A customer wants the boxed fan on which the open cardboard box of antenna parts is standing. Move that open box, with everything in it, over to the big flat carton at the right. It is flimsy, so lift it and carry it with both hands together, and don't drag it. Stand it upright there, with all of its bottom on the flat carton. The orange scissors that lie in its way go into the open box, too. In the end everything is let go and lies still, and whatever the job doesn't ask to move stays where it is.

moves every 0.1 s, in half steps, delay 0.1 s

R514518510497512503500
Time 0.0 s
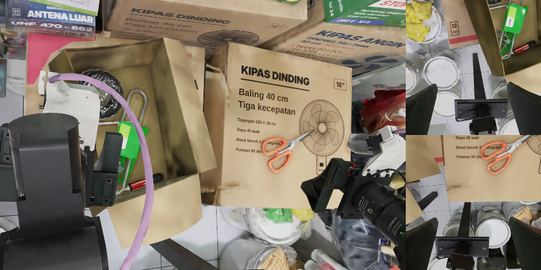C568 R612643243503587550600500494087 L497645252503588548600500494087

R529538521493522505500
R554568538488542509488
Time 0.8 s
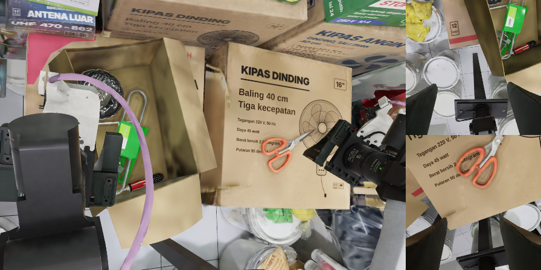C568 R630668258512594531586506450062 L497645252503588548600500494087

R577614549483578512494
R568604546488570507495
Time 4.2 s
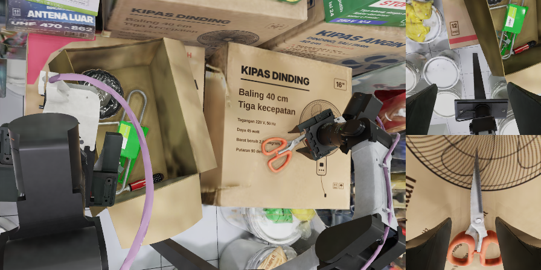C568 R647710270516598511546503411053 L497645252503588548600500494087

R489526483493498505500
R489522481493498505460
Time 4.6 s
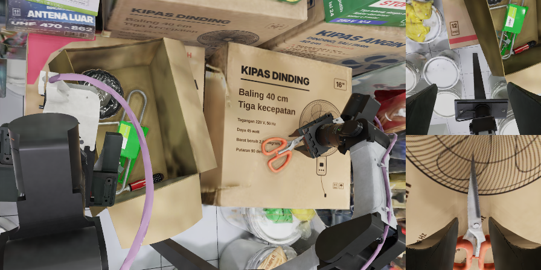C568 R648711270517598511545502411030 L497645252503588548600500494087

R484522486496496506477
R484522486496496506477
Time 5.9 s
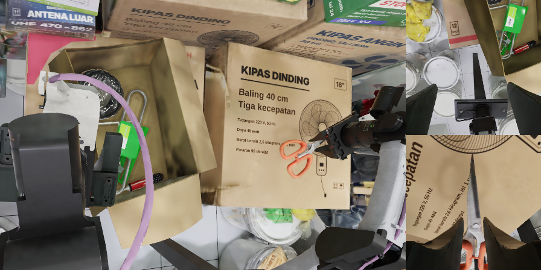C568 R646687267514599506545498411023 L497645252503588548600500494087

R498510513
R493510505
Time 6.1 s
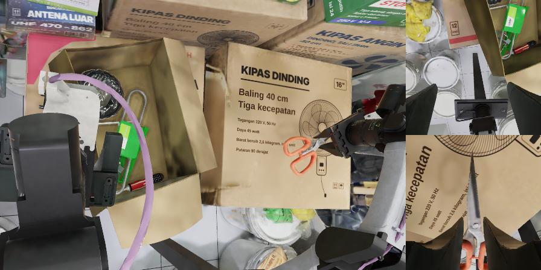C568 R647685268516598508545500411023 L497645252503588548600500494087

R492506501
R492502501
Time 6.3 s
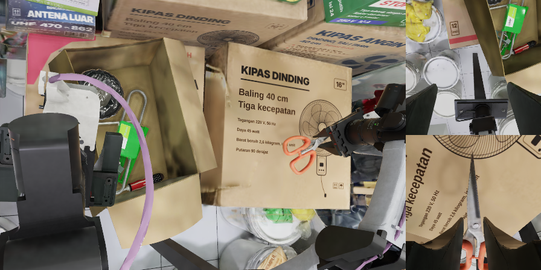C568 R647686269516598508545500411023 L497645252503588548600500494087

R492502501
R492502501
R492502501
R492502501
R492502501
R494502500
R493502498
R495502498
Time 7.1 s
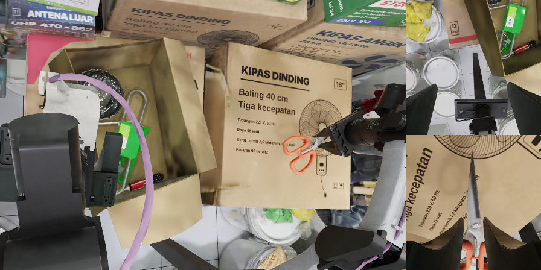C568 R647686269515598508546500411023 L497645252503588548600500494087

R497500497
hold
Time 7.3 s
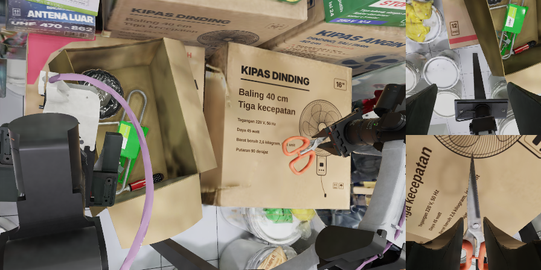C568 R647687269515599508546500411023 L497645252503588548600500494087

hold
R497496499
R497498499
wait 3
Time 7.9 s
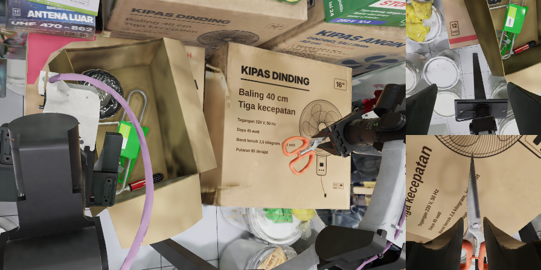C568 R647687268514599508546500411023 L497645252503588548600500494087

hold
R498496501
R500494500
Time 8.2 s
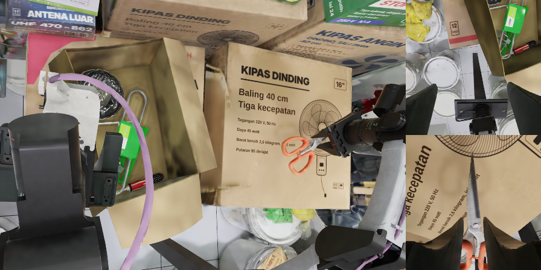C568 R647687268514599508546500411023 L497645252503588548600500494087

R500494500
R498468501504494499490
R494440502504486501490
R462410505509470501490
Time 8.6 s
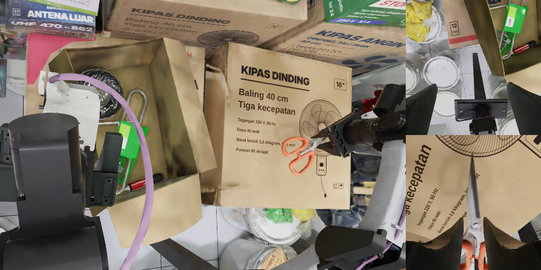C568 R646686268513599507548500412023 L497645252503588548600500494087

R433400515515458499490
R388430515513452502490
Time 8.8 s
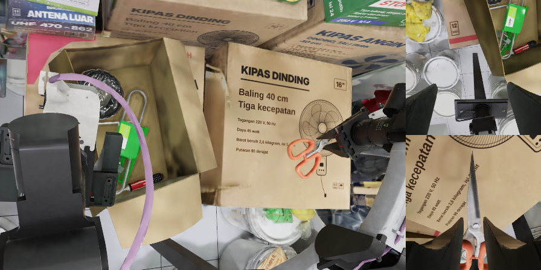C568 R644679267512599509553501415023 L497645252503588548600500494087

R355448516515450501490
R341458506515452501490
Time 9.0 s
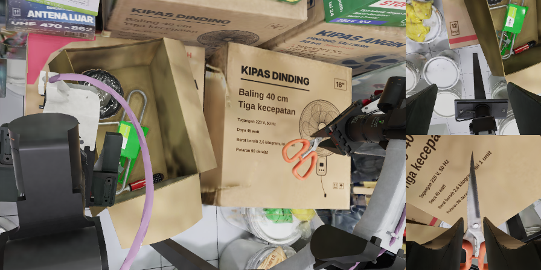C568 R635676269510599511564502423023 L497645252503588548600500494087

R339464501513456502490
R344472497511460502490
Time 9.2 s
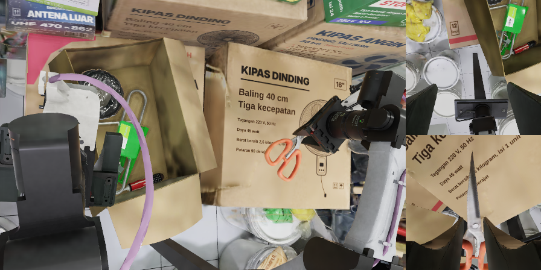C568 R624675270508599514572504431023 L497645252503588548600500494087

R346478498511462502490
R348478497512464504490
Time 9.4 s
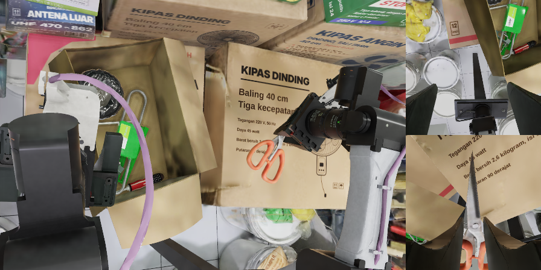C568 R607674270505598518582506444023 L497645252503588548600500494087

R348476497512466504490
R348474497513466506490
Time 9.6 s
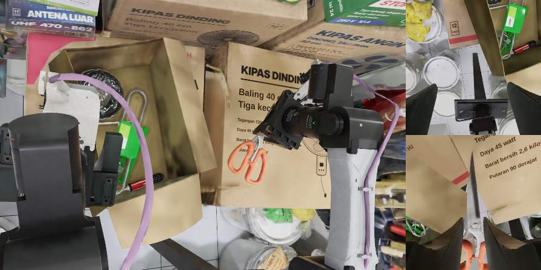C568 R594674271502598519589507455023 L497645252503588548600500494087

R346476498513468506490
R347476500513468506490
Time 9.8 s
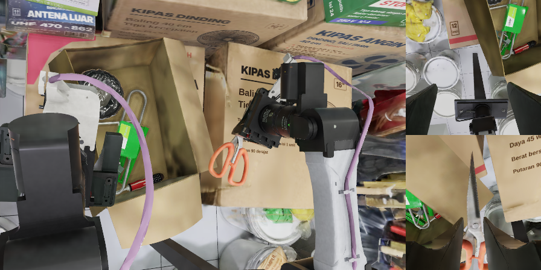C568 R581674270499598521594509466023 L497645252503588548600500494087

R347476506513468506490
R343480514513468506490
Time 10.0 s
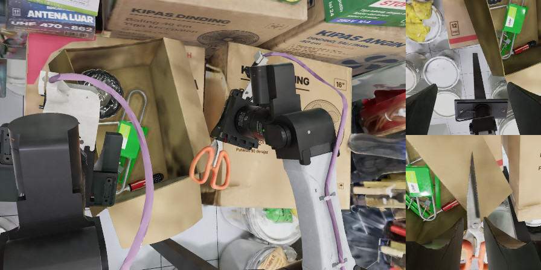C568 R568673269495597523597510477023 L497645252503588548600500494087

R343492514508468505490
R352520509506464504490
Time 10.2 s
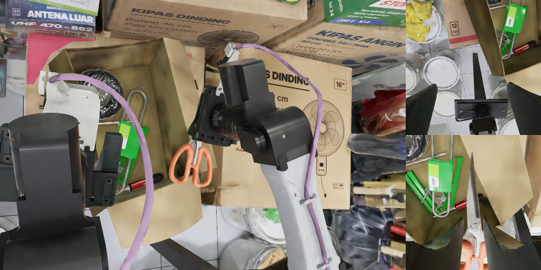C568 R555671271491596526599512489023 L497645252503588548600500494087

R360540508506462506490
R402580505508460505490
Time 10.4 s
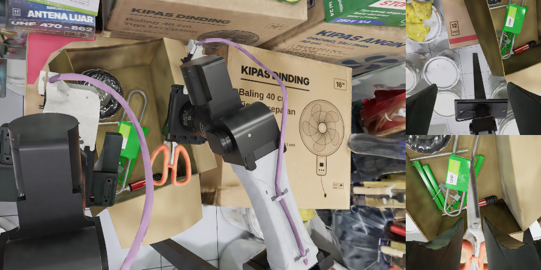C568 R542674271487596526599513500023 L497645252503588548600500494087

R438610505508458505490
R483634487502460499490
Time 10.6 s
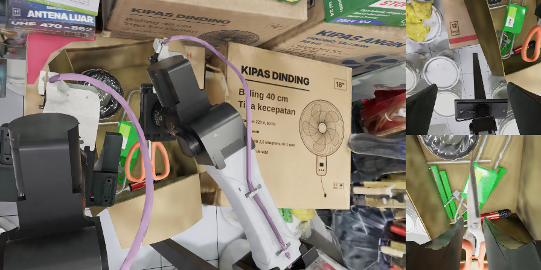C568 R532683273482594528598516511023 L497645252503588548600500494087

R501622480502460499490
R503580486505468502490
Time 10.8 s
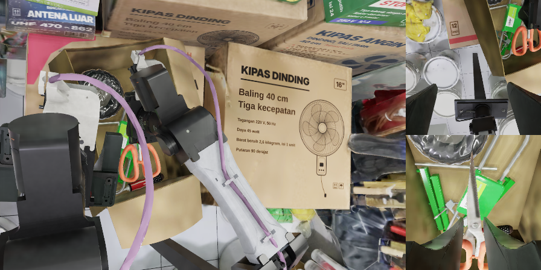C568 R531699272480595525597515521023 L497645252503588548600500494087

R501548491506476504490
R499522498506486504490
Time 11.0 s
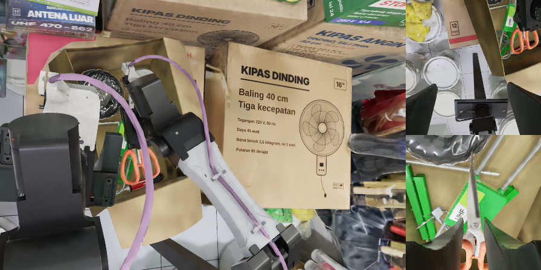C568 R531708270478595523595515529023 L497645252503588548600500494087

R500516500506492504490
R501504502505496502490
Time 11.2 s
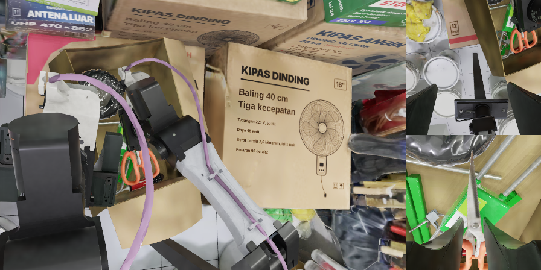C568 R531711270477595523593515532023 L497645252503588548600500494087

hold
R501502504502500499525
